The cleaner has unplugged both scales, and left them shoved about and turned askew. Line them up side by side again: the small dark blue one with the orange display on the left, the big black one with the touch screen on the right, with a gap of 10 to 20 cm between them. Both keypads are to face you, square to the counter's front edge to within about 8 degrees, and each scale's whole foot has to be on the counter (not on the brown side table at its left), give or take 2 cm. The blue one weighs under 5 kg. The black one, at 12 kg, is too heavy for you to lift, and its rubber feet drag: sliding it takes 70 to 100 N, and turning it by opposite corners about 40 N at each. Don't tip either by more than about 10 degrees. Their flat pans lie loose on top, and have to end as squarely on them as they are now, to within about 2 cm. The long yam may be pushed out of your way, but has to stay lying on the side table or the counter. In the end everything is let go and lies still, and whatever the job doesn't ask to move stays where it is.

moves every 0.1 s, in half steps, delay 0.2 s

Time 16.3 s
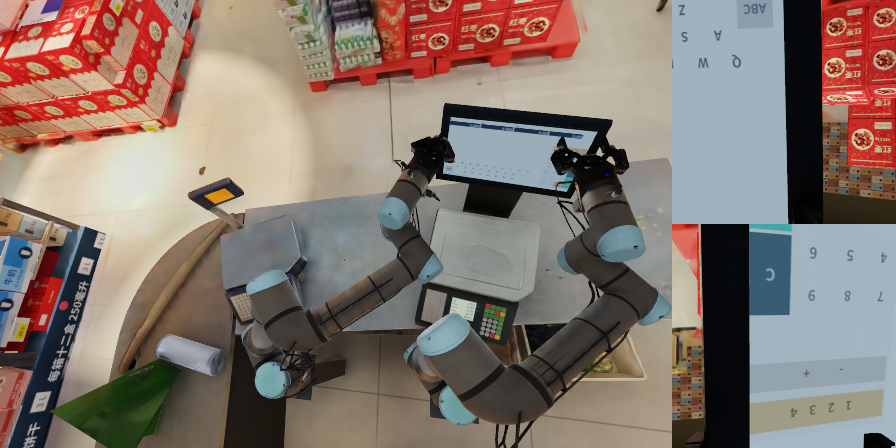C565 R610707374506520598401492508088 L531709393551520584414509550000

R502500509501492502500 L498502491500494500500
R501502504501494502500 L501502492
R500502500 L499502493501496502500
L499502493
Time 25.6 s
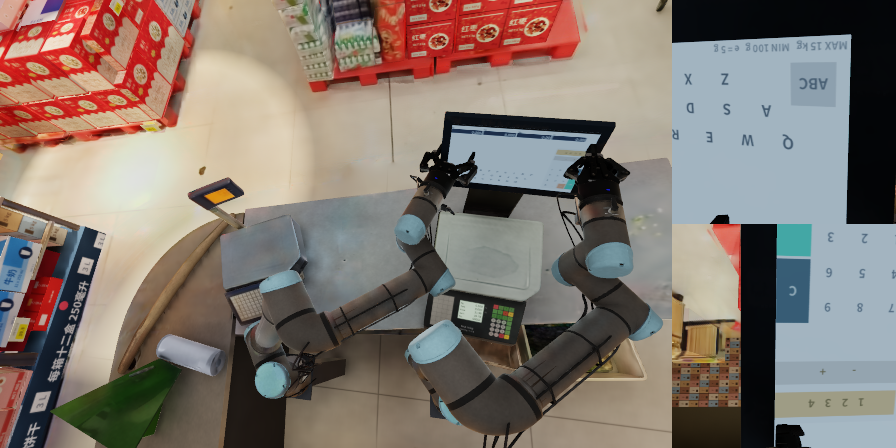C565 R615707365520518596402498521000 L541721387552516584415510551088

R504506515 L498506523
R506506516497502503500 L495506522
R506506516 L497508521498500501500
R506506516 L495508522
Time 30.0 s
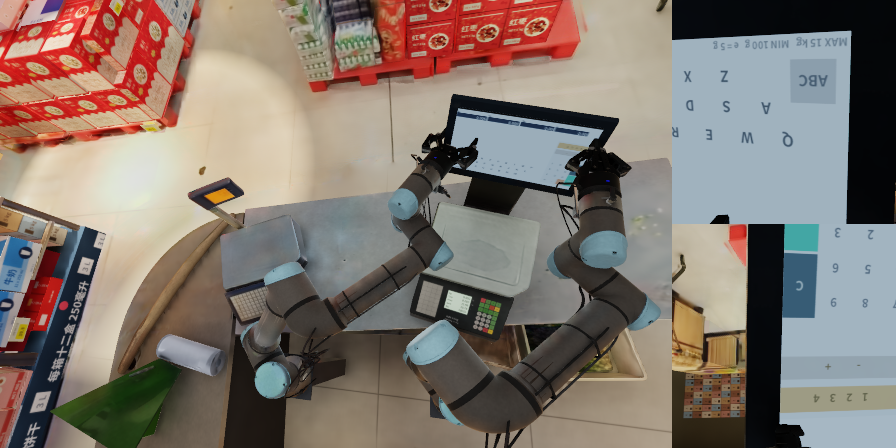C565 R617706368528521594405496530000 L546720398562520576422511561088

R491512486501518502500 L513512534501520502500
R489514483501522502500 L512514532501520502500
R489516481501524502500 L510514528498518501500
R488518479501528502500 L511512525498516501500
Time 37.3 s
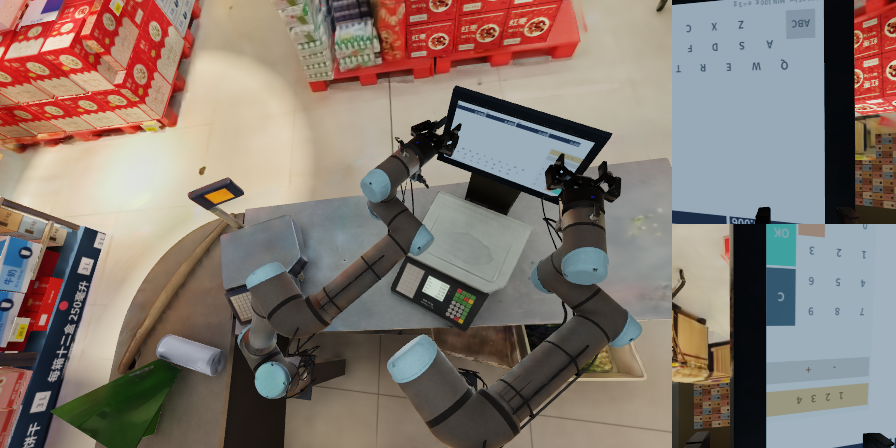C565 R608707360529523593406490532088 L538706398570524567430508571036

R503514537 L512522532498498501484
R502512530 L508518528498498501492
R502510524 L505516525498498501495
R501508520 L504512520
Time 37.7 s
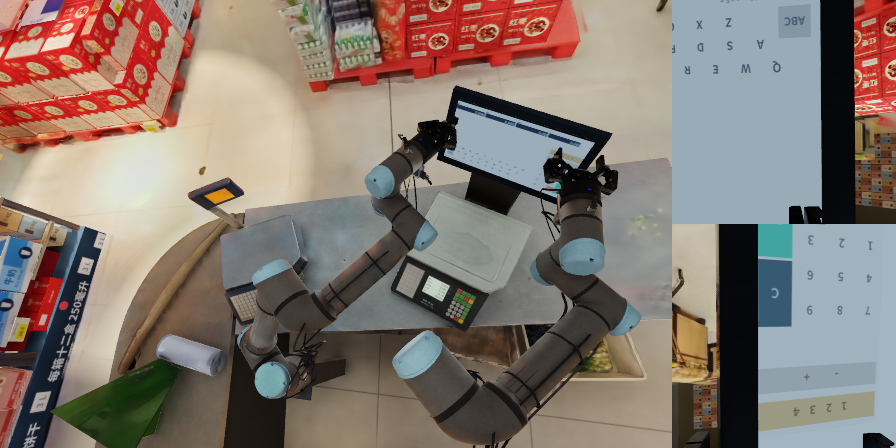C565 R608709365529523593406490532088 L540709401570524567430507571003

R500506516 L503512519
R500506513 L500510518
R500504513 L499510517
R502504512 L497510518
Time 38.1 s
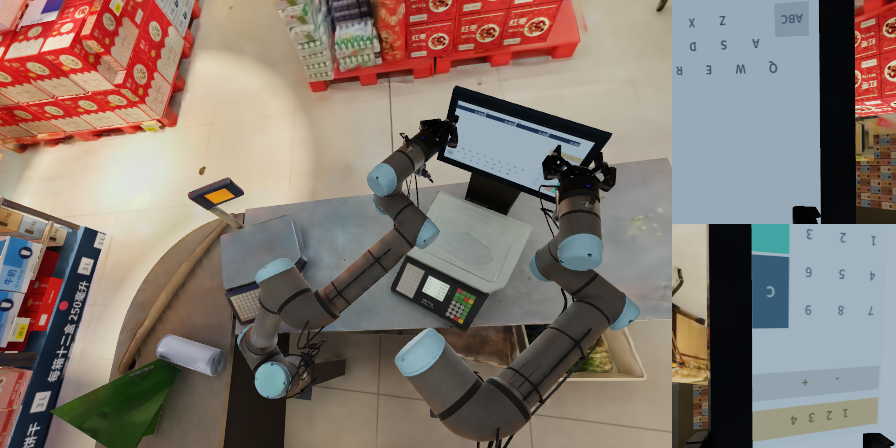C565 R609710367529523593406490532088 L541710403570524567429507571000

R502502512 L496508517
R502502512 L496508517
R503502510500498500500 L496506517
R505504512 L497506518
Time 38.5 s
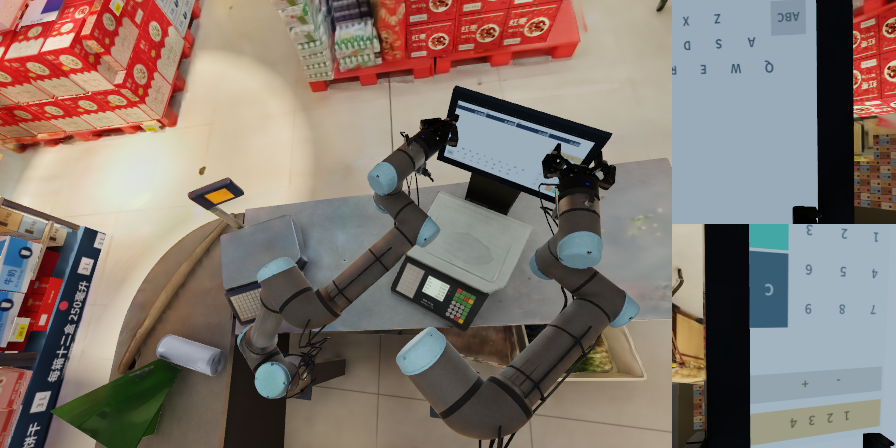C565 R609710368529523593406490532088 L541710404570524567429507570000

R506504513498496501500 L496506519
R506504513 L496506519498498501500
R507504515 L496508519
R509504516 L496512519
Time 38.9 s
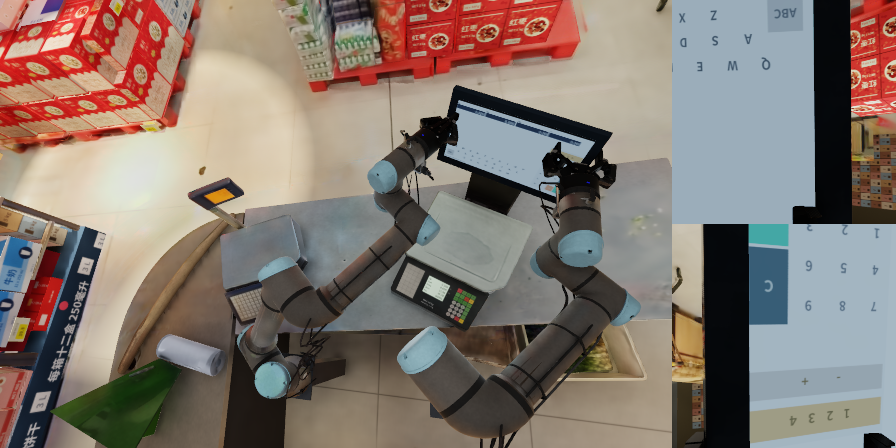C565 R609709369529523593406490531088 L541710405570524567430508571000

R509504516 L495512522497496503500
R510506518496498501500 L495512522
R511506519 L497512524497496503500
R511508519 L497512524497496503500
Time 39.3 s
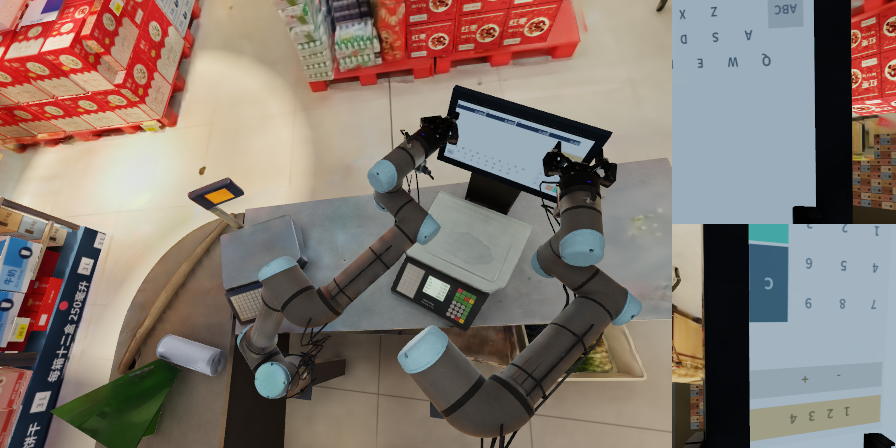C565 R609709369528523593405490531088 L541709405570524567430508571000

R510508518 L497512524
R508508519 L495516522
R508510519497498503500 L495514525
R504510517 L495516525497496503500
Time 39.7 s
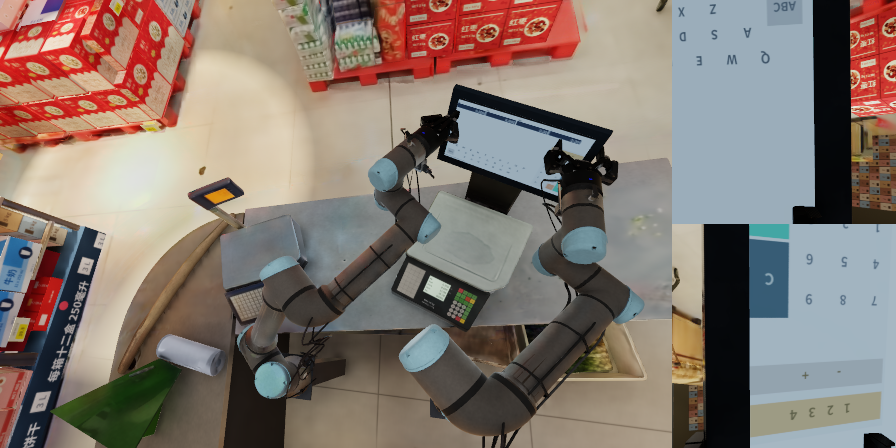C565 R610709371527524593405490530088 L542709406570525567429508570000

R500500500500500500500 L500500500500500500500
R500500500
R500498487 L499500498
R496498477 L497502497
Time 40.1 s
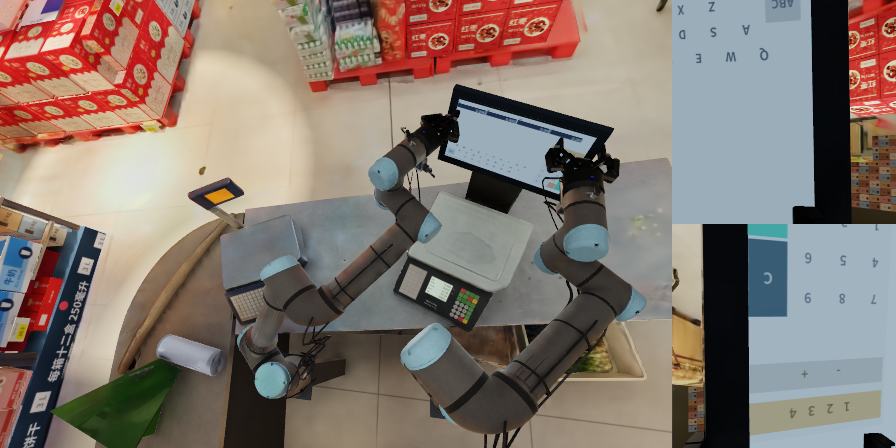C565 R611708371527524593405490530088 L542708406570525567429508570000

R498498476 L492502488
R498498479 L487506482
R498500486 L482510479
R498500491 L475510471
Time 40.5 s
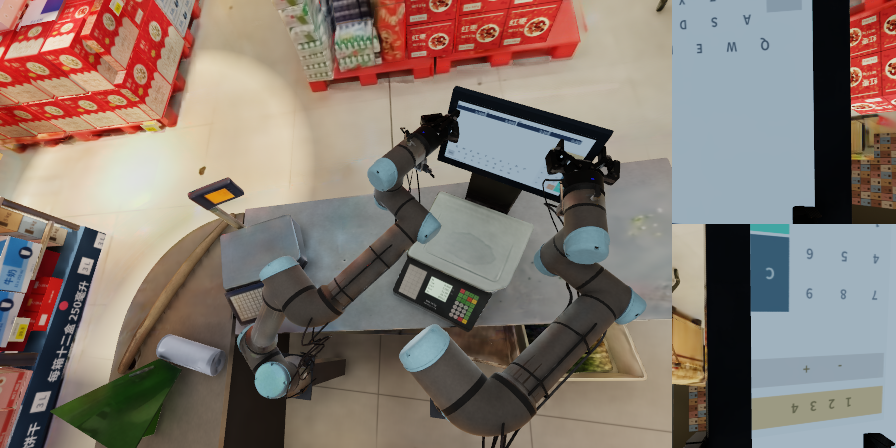C565 R610708370527524593405490531088 L542707405570524567430508571000

R498502494 L478508471
R497502497 L483502477
L490500488
L495500494
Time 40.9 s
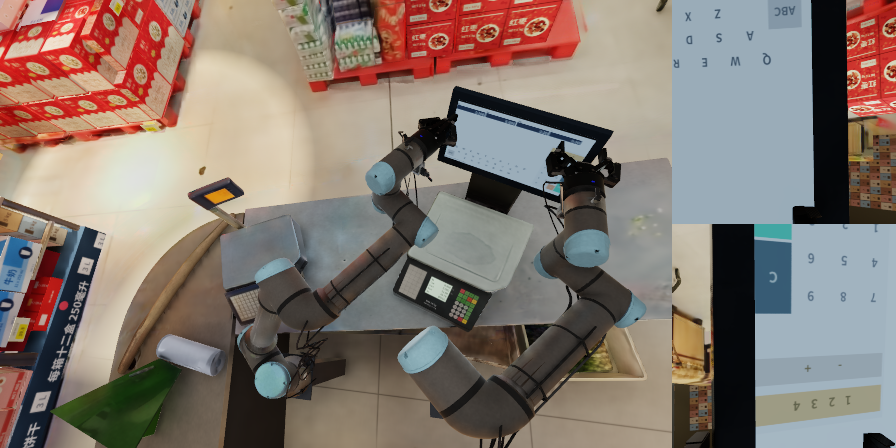C565 R610708368528524593405490531088 L540708403570524567429508570000

hold
R507498486 L494496492
R514494470 L490492485
R521490456 L485490479
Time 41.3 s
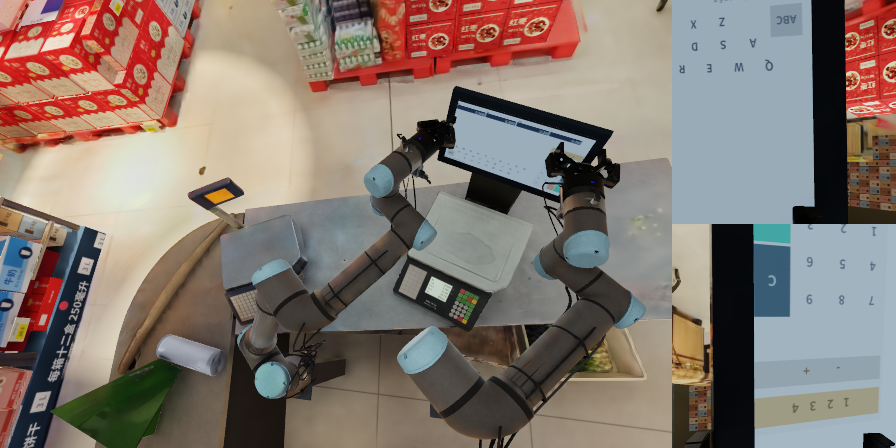C565 R610708368527524593405490530088 L539708402570525567429508570000

R524488445 L482488473
R521490456 L486490478
R515492469 L490494485
R509496482 L496496493
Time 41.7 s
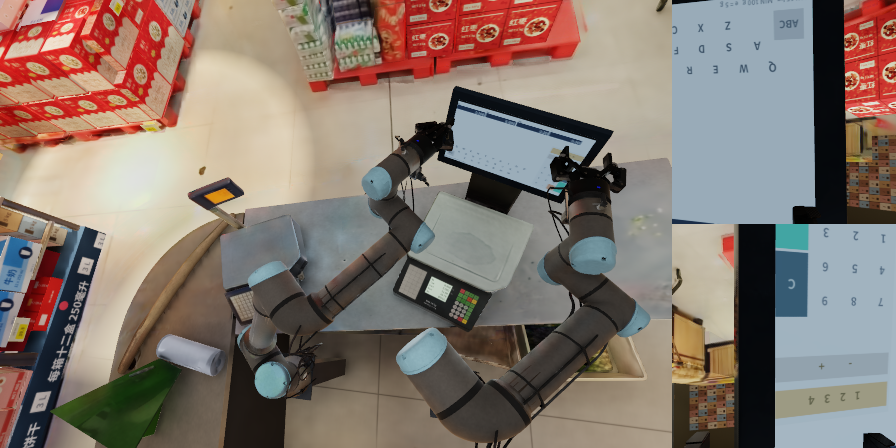C565 R612707364527524593405490530088 L537707399570525568429508570000

R505498490
R502500496
hold
hold
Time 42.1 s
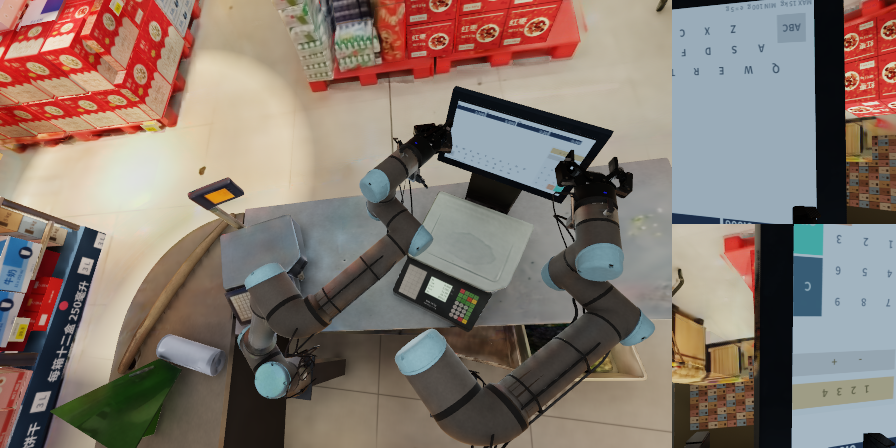C565 R613706361527524593405490530088 L536706398570525568429508570000

hold
hold
hold
L501504502
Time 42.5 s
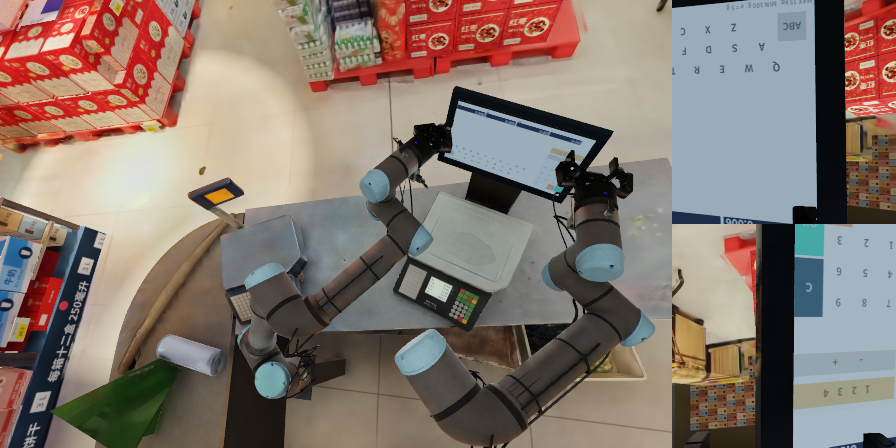C565 R613706360527524593405490530088 L536706398570524568429508570000

L501506502
L500504500
hold
hold
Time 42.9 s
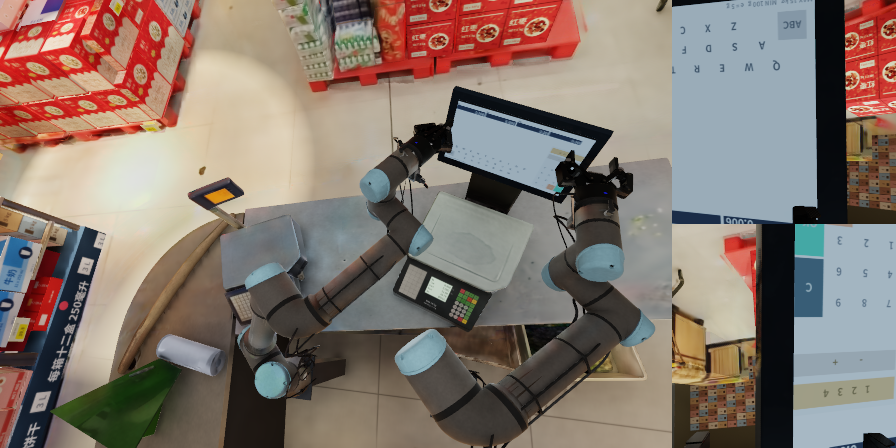C565 R613706360527524593405490530088 L536706398570524568429508570000

hold
R496504511 L505504506
R490508522 L510508515500498500500
R486512530500498500500 L515510524
R482514534 L517512530502496499500
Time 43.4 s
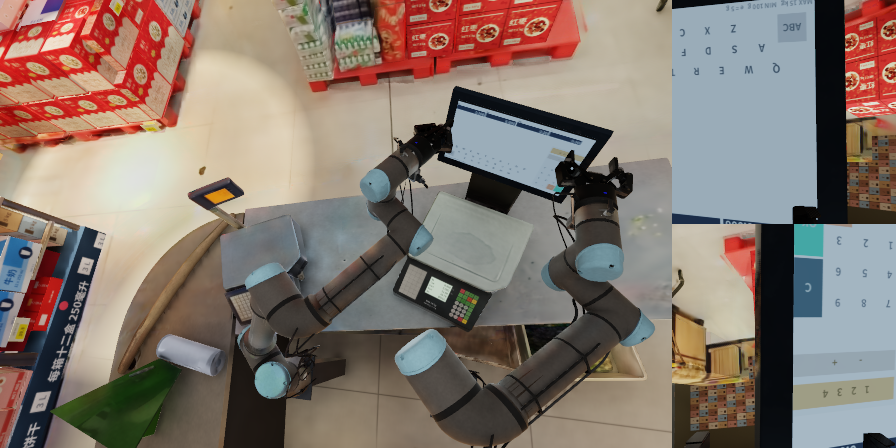C565 R613707361527524593405490531088 L536707398569525568429508570000

R483514535 L516512531
R482514534 L514512532
R483512530 L512510529502496499500
R489508525 L506506526
